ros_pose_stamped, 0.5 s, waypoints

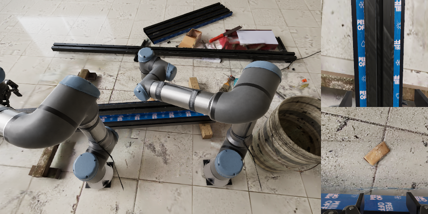R 432 40 167, -1 0 -100, 11 -99 0, 63. L 295 703 301, -1 0 -100, 100 6 -1, 88. Camera -184 -25 1021, 52 0 -85, -2 -100 -2
right_pose: {position: {x: 0.4321, y: 0.0404, z: 0.1670}, orientation: {x: -0.999, y: -0.054, z: 0.003, w: 0.000}}
right_gripper: {position: 0.0630}
left_pose: {position: {x: 0.2953, y: 0.7025, z: 0.3012}, orientation: {x: -0.686, y: -0.728, z: 0.002, w: 0.001}}
left_gripper: {position: 0.0876}

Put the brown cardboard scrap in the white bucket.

right_pose: {position: {x: 0.4770, y: 0.0546, z: 0.0885}, orientation: {x: -0.925, y: 0.379, z: 0.002, w: 0.000}}
right_gripper: {position: 0.0489}
left_pose: {position: {x: 0.2953, y: 0.7023, z: 0.2998}, orientation: {x: -0.686, y: -0.727, z: 0.002, w: 0.001}}
